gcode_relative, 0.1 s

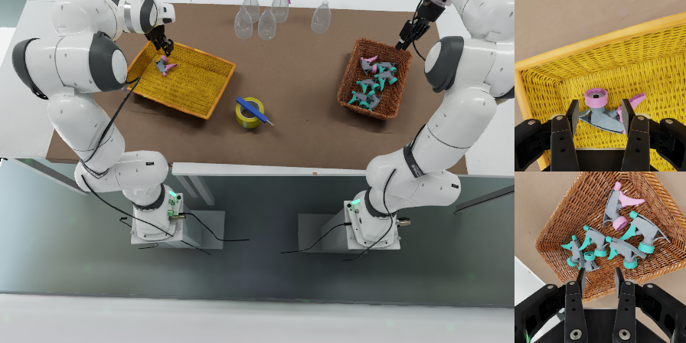R 545 -492 172, -34 34 -88, 43 -77 -47, 41. L 578 431 74, 4 4 -100, -54 -84 -6, 49. Camera -278 19 1054, 33 1 -94, 3 -100 0

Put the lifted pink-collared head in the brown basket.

T1 G91 G1 X0.9 Y-0.7 Z-0.7 A0.0 B0.2 C-0.1 S40.5
T2 G91 G1 X0.3 Y-0.1 Z0.4 A0.0 B0.0 C0.0 S48.0
